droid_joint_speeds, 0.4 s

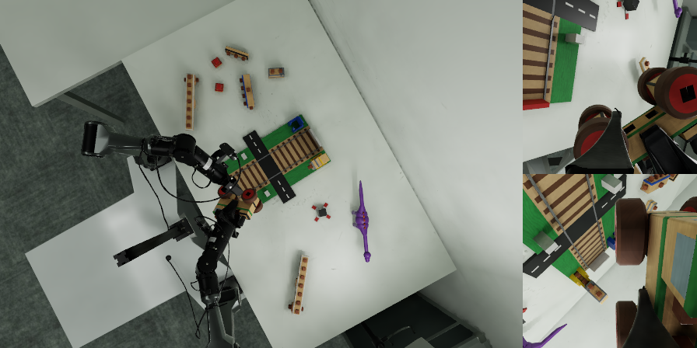R joints 76 68 -41 -69 36 -36, 194 -20 224, 71 52 -49, 0 68 73, 31. L joints -34 68 -60 -34 48 -38, 223 40 261, 28 -70 -66, 19 -63 75, 67. Camera 294 -5 1331, 2 4 -100, 88 -47 0

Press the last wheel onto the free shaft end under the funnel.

[-0.14, -0.07, -0.01, 0.14, 0.00, 0.10, 1.00, 0.01, 0.00, 0.01, -0.02, -0.01, 0.02, 0.32]
